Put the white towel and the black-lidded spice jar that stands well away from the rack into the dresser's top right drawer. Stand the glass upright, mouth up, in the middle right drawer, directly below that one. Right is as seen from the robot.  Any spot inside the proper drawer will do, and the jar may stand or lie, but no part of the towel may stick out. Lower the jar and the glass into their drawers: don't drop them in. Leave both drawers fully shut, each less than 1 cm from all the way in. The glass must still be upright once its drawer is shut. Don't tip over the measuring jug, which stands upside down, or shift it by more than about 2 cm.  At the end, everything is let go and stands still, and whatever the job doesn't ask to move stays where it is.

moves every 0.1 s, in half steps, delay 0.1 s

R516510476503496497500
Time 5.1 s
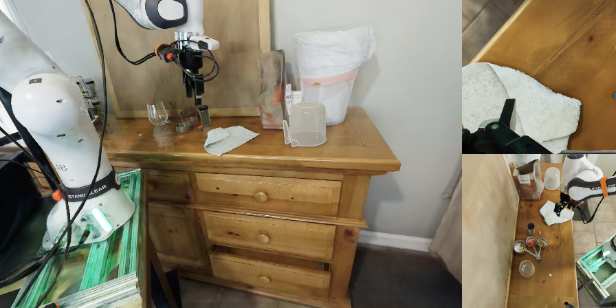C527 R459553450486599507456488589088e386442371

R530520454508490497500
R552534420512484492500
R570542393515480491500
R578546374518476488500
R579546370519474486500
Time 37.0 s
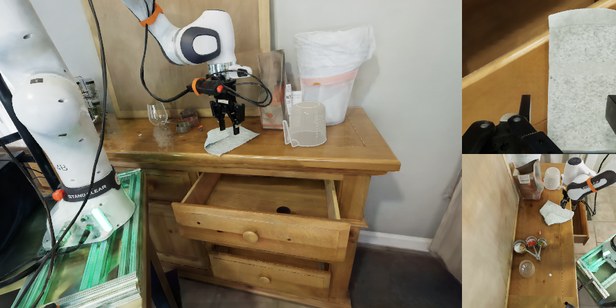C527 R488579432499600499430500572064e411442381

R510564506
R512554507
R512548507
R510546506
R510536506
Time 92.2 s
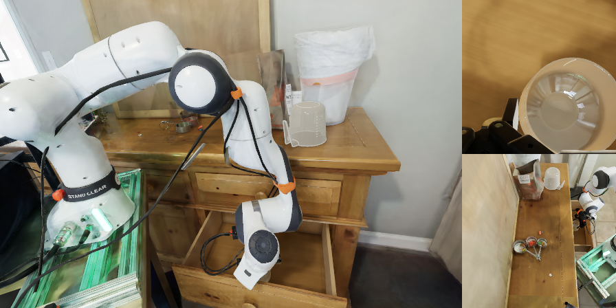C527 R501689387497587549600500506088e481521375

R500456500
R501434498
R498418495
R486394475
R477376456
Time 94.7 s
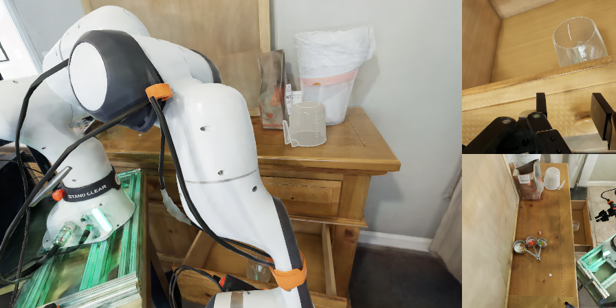C527 R489661347502555584589538474041e471515336

R500474504509502510500
R500472506507502509500
R500472506508502508500
R498472506508500508500
R498476504506500507500
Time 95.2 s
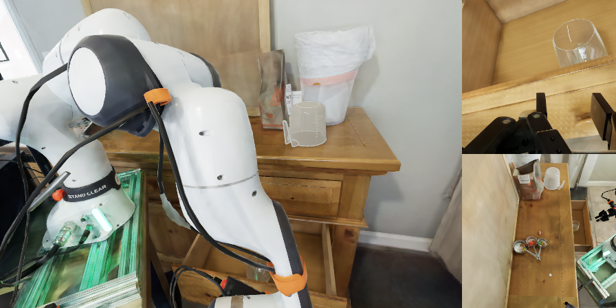C527 R489660348501553585588540474041e471516336

R499482502504500506500
R499486502
R499492502
R501494503
R501496503
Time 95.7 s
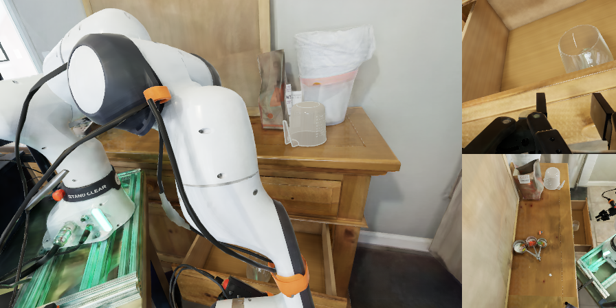C527 R489658347500551586586543475041e471516336

R499496502
hold
hold
hold
hold
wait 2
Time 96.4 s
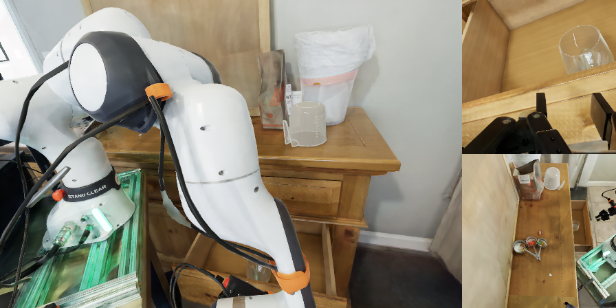C527 R489658348499551586586544475041e471515336

hold
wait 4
R502530501
R503558503
R504584506
R507608505
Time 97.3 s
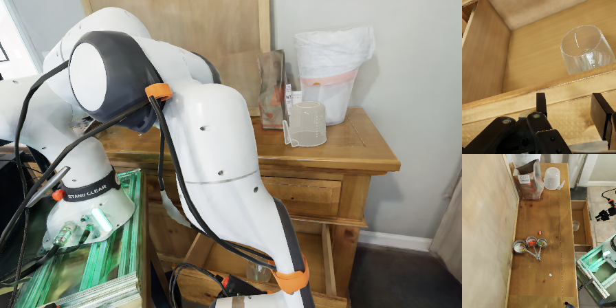C527 R488660348499551586586544475041e471517336

R510610508
R515602511
R521580517
R526562521500504496500
R528546527498504495500
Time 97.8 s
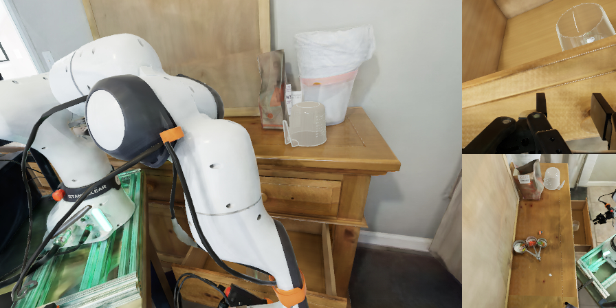C527 R488672352498550586587544477041e471527336

R529536529497504497500
R526532532
R522532535
R519530538
R519528544
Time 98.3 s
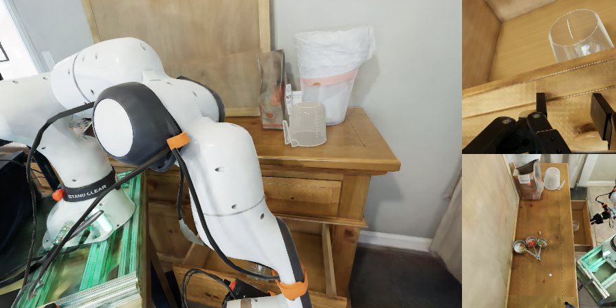C527 R491673356498550586587543477041e472528337

R523528566
R527526582e511508526
R530524601e515504532
R532520611
R533514615
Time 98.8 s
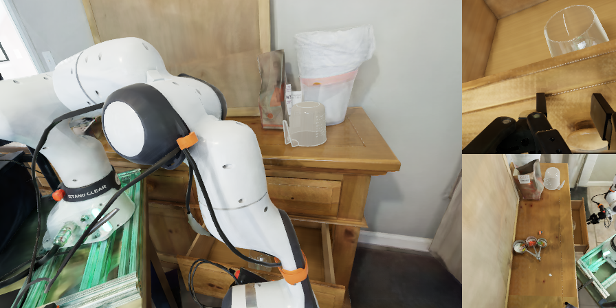C527 R494675365499551586588542476041e473528340

R533510615
R532508612
R531506608
R532506606497504503500
R530506605497506503500
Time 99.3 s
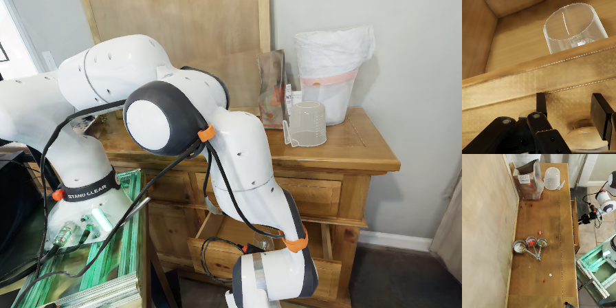C527 R500676386499551586588542477041e477527348

R530506605498506504500
R530506605499506502500
R531506604
R531506604
R527506591
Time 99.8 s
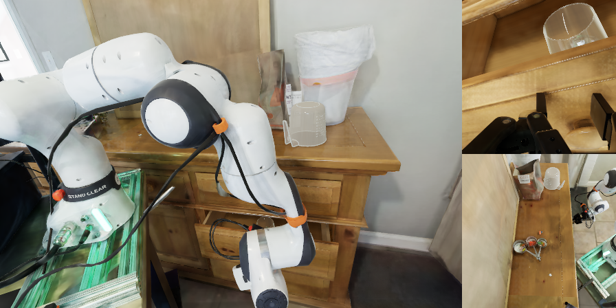C527 R505676401499551586588542476041e478527355

R525506582
R522508567
R520510556
R520510547
R520510545498504504500
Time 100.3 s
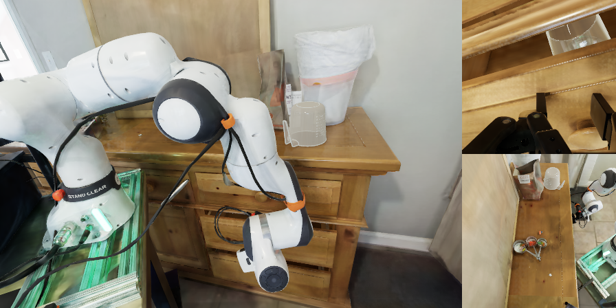C527 R508675414499551586588542477041e480527360

R520512547
R521512550
R522512552
R524512553
R524514553499506502500
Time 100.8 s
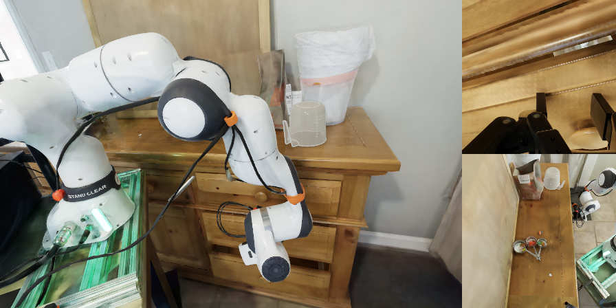C527 R509675419498551586588542477041e480527363

R524514553499506502500
R518516535499506502500
R500500500500500500500
hold
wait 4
R492490477500500500515
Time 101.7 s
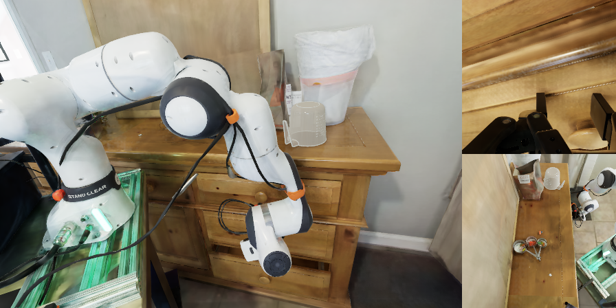C527 R510675421498552586588542477041e480526364

R485480453500500500515
R478468426500500500529
R476458410502500501521
R477456415504502500527
R478456426505502498522
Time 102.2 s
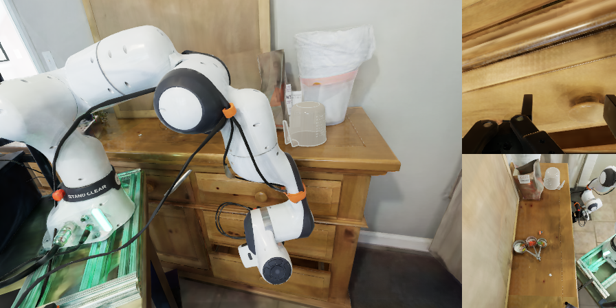C527 R508672411497553585587543477066e480523361

R481464447503500497518
R482472465503500499510
R488482482
R492488494
R494492500
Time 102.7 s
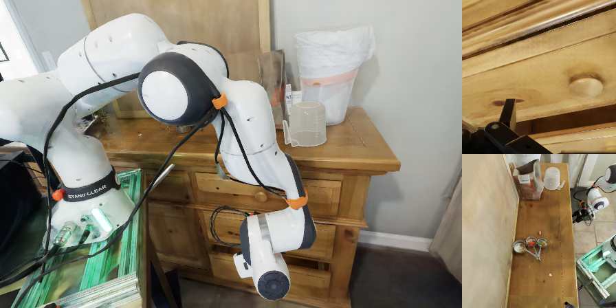C527 R505667402498553585587543475088e479518356

R496494500
R496494498
R498496499
R499496497
hold
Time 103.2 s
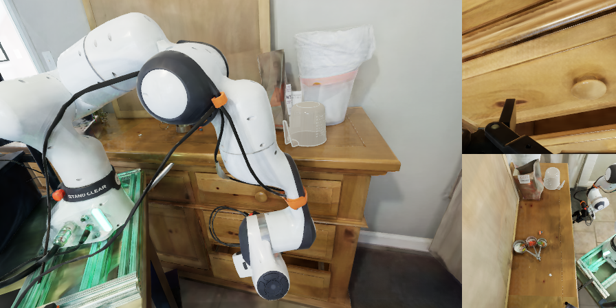C527 R505667402498552586587543476088e479517356

hold
hold
hold
hold
hold
